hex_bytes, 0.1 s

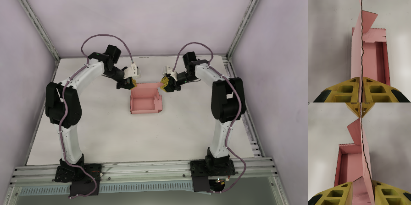R 45 741 561, -87 50 -4, -3 2 100, 18. L -93 732 556, 65 76 3, 5 0 -100, 1. Camera 900, 1 85 53, 100 -1 0

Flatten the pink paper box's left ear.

8027F67FF800800800E9B800800800800800800FFF
